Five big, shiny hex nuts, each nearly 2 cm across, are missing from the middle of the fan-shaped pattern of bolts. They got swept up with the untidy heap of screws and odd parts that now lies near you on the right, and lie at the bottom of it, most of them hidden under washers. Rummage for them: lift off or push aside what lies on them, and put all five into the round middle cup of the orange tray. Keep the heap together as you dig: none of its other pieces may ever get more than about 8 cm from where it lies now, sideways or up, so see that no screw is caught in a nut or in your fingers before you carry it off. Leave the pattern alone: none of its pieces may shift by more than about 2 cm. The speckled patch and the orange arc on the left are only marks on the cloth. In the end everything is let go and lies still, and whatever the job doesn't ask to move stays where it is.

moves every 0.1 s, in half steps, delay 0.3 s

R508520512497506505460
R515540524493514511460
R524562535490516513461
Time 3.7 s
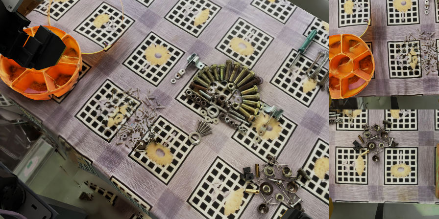C568 R553615246528589536579500439094 L447613330529588537577501437094

R530572542490518513479
R530572542491518511490
R520550530495516507500
R519552529495516507500
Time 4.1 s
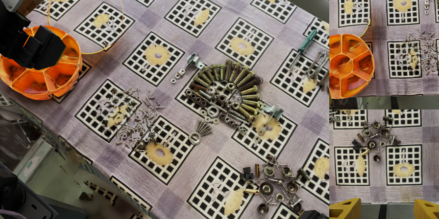C568 R556623251523592531576502435034 L447613330529588537577501437094

R523556533495516507500
R528570542494516508500
R519558531494514508500
R517556530494514508500
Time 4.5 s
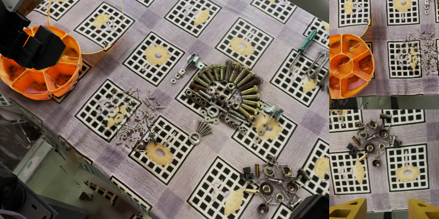C568 R560632256521594527571504430034 L447613330529588537577501437094

R521558534494514505500
R528572542492516506500
R517558530492512506500
R518558527494514508500
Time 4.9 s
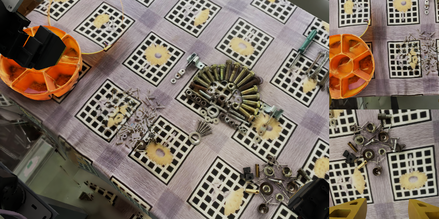C568 R564641262518596522567504426034 L447613330529588537577501437094

R520558533495514507500
R525572542494516508500
R521554534494512505500
R523546536497512503500
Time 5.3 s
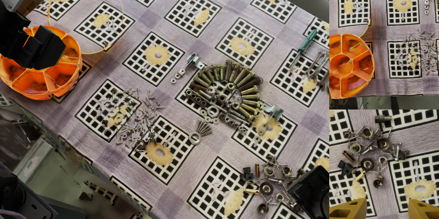C568 R567652266514598516562504422034 L447613330529588537577501437094

R528536539502512499500
R529538544502512499500
R524536537500512500500
R521526534500510500500
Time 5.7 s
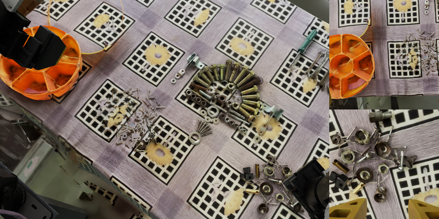C568 R569664270509599511557504418034 L447613330529588537577501437094

R520516530502510499500
R518512527502508499500
R515510524502508499500
R514510522502508499500
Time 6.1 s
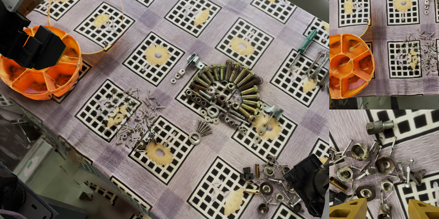C568 R571671273506600507553503415034 L447613330529588537577501437094

R512508521502508499500
R511508522502506499500
R511510522502506499500
R510504521
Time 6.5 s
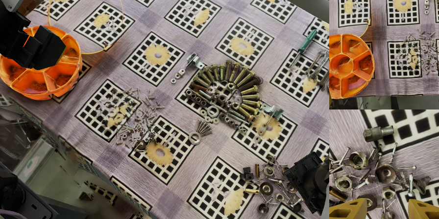C568 R572674274504600505550503413034 L447613330529588537577501437094

R508500519
R508494519
R508492519
R508492519
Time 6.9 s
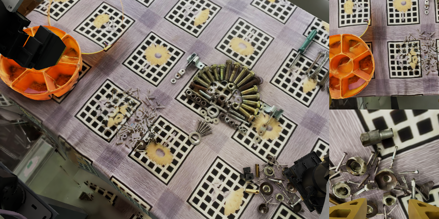C568 R572676274503600504548502412034 L447613330529588537577501437094

R508494519
R506496513
R504500507
R504500505
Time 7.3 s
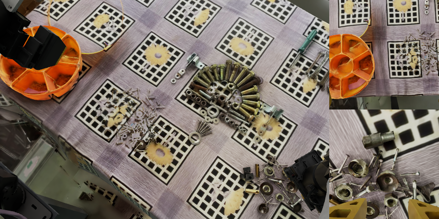C568 R572675276504600505548503412034 L447613330529588537577501437094

R504498502
hold
hold
hold
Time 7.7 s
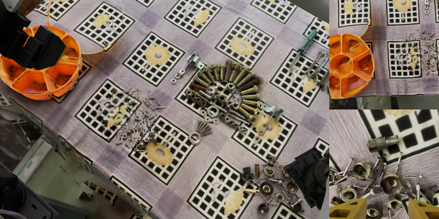C568 R573675276504600506548503412034 L447613330529588537577501437094

R500514497497500503500
R499528496494500505500
R499528496494500505500
R498528494494500505500
R499524496495500504500
R499524496495500504500
R500520494
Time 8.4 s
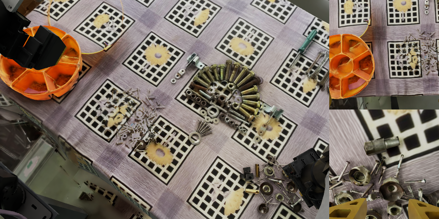C568 R573679276502600503548502412034 L447613330529588537577501437094

R499518493495500504500
R498516494
R496518493495500504500
R498514494
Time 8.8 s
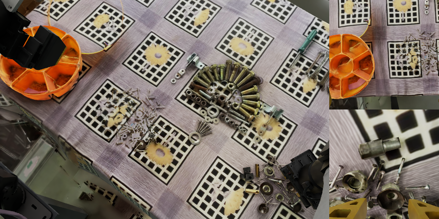C568 R572682276500600501548501412034 L447613330529588537577501437094

R496514493
R496512493495500504500
R498508494
R498508494
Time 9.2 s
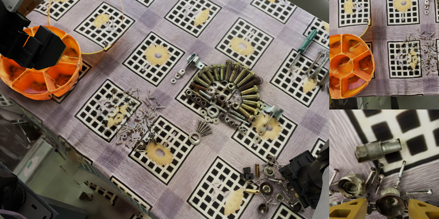C568 R572684276499600500548500412034 L447613330529588537577501437094

R496504493
R496500493
R496500493
R496500493
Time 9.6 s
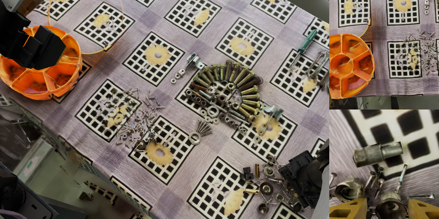C568 R572685276499600499548500412034 L447613330529588537577501437094

R498502494
R499502496
R499500496
R499500496
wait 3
R502500499500500500484
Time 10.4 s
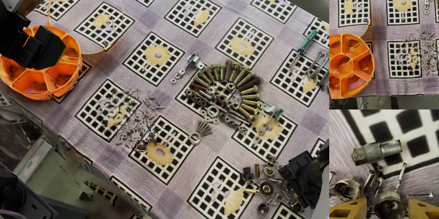C568 R572685276498600499548500412034 L447613330529588537577501437094

R500500500500500500484
R500500500500500500492
R500500500500500500494
R501488502503500497494
R504476505506500495494
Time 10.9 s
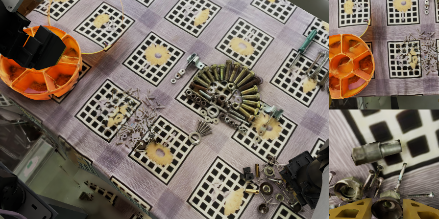C568 R572685276498600499548500412024 L447613330529588537577501437094

R505458506508500491504
R508442509511500488500
R530436498514500486500
R552434487516500484500
R564458477511500488500
R571482466505500493500
R546508474500498500500
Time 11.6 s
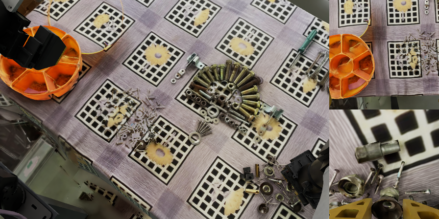C568 R574682275501600501548501412024 L447613330529588537577501437094

R518534485494496505500
R497546490492494509500
R494540492494496508500
R496520495498496504500
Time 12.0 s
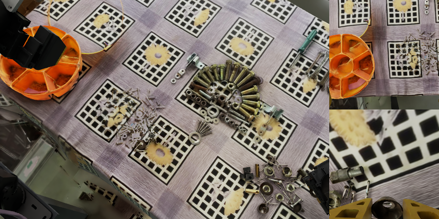C568 R583682271503600503546501411024 L447613330529588537577501437094

R497510497
R496506495500498503514
R496506495500498503509
R500492497502498499500
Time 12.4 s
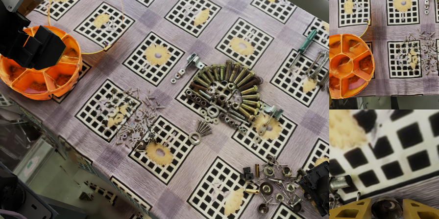C568 R582686271500600500547500412024 L447613330529588537577501437094

R503476500505498496500
R505456503508498494500
R508436506511500488500
R504424520516506484500
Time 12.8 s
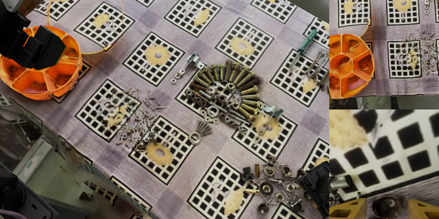C568 R582686271500600500547500412033 L447613330529588537577501437094

R496414532518512485500
R479428544515518490500
R464446559512520495500
R458460565510520497500
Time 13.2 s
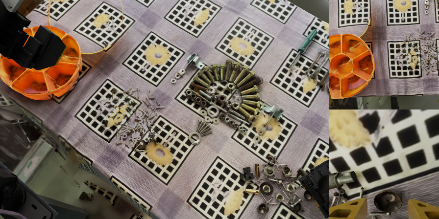C568 R583682272503600503546501411033 L447613330529588537577501437094

R464468562510522497500
R470476549507520499500
R477482538506522500500
R480492532506520500500
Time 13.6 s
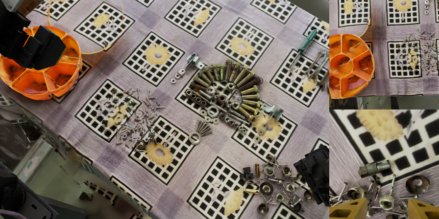C568 R577678280505600505540503408033 L447613330529588537577501437094

R482500528504518502500
R484502521501514502500
R488506513500510503500
R492508509500506503500
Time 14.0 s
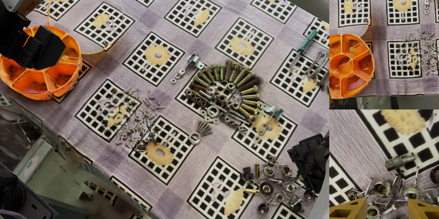C568 R574676284505600506532504405033 L447613330529588537577501437094

R495512507
R494514505498502504500
R494512505
R495508507
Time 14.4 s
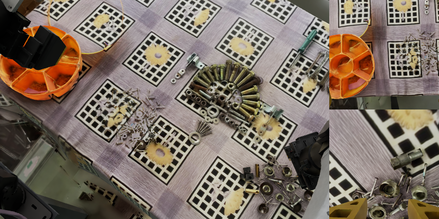C568 R573678285504600505529503404033 L447613330529588537577501437094

R496500508
R496494508
R496494508
R496494508
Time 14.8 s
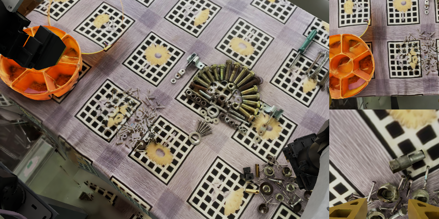C568 R573680285503600503529502404033 L447613330529588537577501437094

R496496508
R495496507
R495496507
R495498504
hold
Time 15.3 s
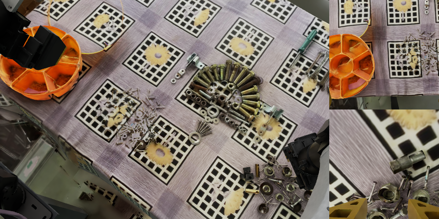C568 R573679285503600504528503404033 L447613330529588537577501437094

hold
hold
hold
R496510495496500501500
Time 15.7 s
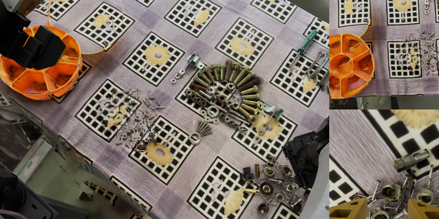C568 R573679286503600504528503404033 L447613330529588537577501437094

R495520494493500504500
R492526491492500506500
R494530492492500506500
R495522494495500504500
R498520494495500504500
R496520493495500504500
R496526493494500505500
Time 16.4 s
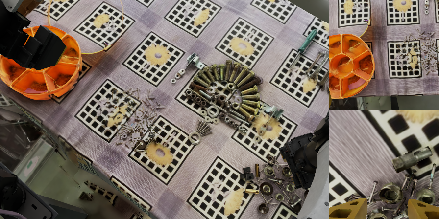C568 R572682285501600501528501404033 L447613330529588537577501437094

R496522493494500502500
R498520494
R498516494497500503500
R495516494
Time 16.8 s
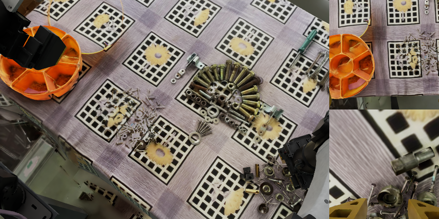C568 R571684285499600500528500404033 L447613330529588537577501437094

R495516494
R496516493
R496514493
R496514493
R496512493
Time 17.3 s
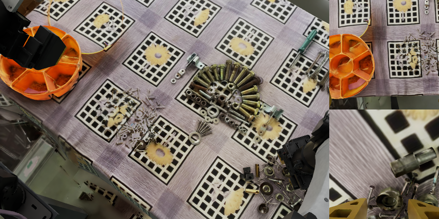C568 R571685285499600499528500404033 L447613330529588537577501437094

R496510493
R498508494
R498506494
R498506494
R498504494
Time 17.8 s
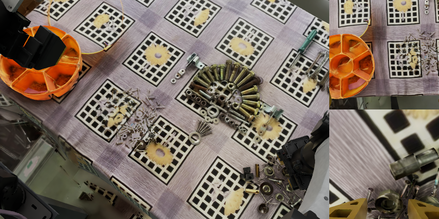C568 R571686284498600498528499404033 L447613330529588537577501437094

R499502496
hold
hold
hold
hold
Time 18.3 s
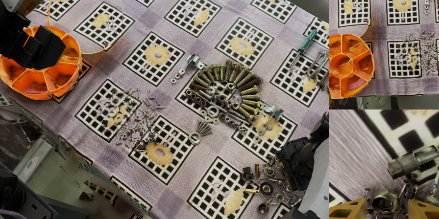C568 R571686284498600498528498404033 L447613330529588537577501437094

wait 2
R500498500500500500484
R501498502500500500484
R501496502500500500492
R503498503502500499495
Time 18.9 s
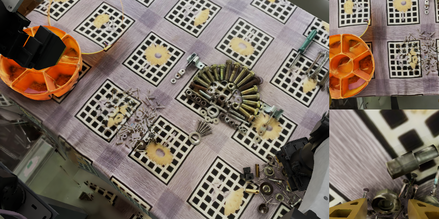C568 R570686284498600497528498404025 L447613330529588537577501437094

R505484506505500496495
R505472506506500495495
R508456509509500492505
R510438512512500490500
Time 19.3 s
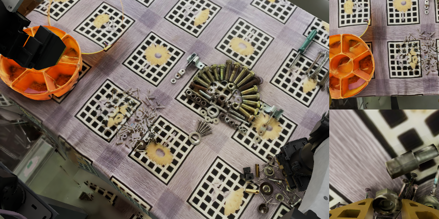C568 R570686284498600497528498404022 L447613330529588537577501437094

R520432533515500487500
R532426554517500486500
R541446570515500487500
R539486574509500492500
R515538542497500503500
